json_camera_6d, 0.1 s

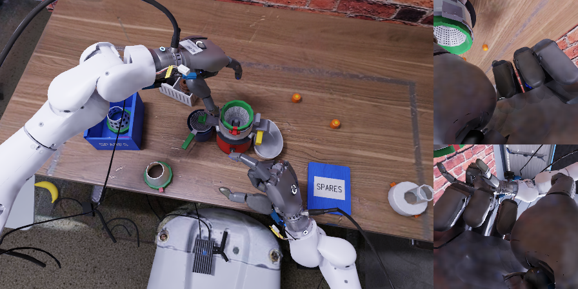R 28 61 624, -93 -34 17, -25 89 39, 69, tips -60 -124 233, -59 -205 234, -20 -138 138, 3 -141 131, 16 -149 122. L 10 -122 700, 16 43 89, 46 -83 32, 91, tips -83 121 213, -86 227 212, -36 150 119, -14 155 117, 2 161 108. Camera 810, 0 -36 -93
{"right": {"position": [0.028, 0.061, 0.624], "rotation": [0.283, -0.316, 0.906, -0.253, 0.886, 0.388], "gripper": 0.069, "thumb": [-0.060, -0.124, 0.233], "index": [-0.059, -0.205, 0.234], "middle": [-0.020, -0.138, 0.138], "ring": [0.003, -0.141, 0.131], "little": [0.016, -0.149, 0.122]}, "left": {"position": [0.010, -0.122, 0.700], "rotation": [-0.874, -0.358, 0.329, 0.460, -0.827, 0.324], "gripper": 0.091, "thumb": [-0.083, 0.121, 0.213], "index": [-0.086, 0.227, 0.212], "middle": [-0.036, 0.150, 0.119], "ring": [-0.014, 0.155, 0.117], "little": [0.002, 0.161, 0.108]}}

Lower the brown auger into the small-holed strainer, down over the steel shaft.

{"right": {"position": [0.029, 0.061, 0.624], "rotation": [0.283, -0.315, 0.906, -0.254, 0.886, 0.388], "gripper": 0.073, "thumb": [-0.060, -0.125, 0.233], "index": [-0.059, -0.204, 0.235], "middle": [-0.020, -0.138, 0.138], "ring": [0.003, -0.141, 0.131], "little": [0.016, -0.149, 0.122]}, "left": {"position": [-0.005, -0.129, 0.712], "rotation": [-0.908, -0.290, 0.302, 0.386, -0.859, 0.336], "gripper": 0.077, "thumb": [-0.081, 0.126, 0.214], "index": [-0.083, 0.222, 0.213], "middle": [-0.036, 0.150, 0.119], "ring": [-0.014, 0.155, 0.117], "little": [0.002, 0.161, 0.108]}}
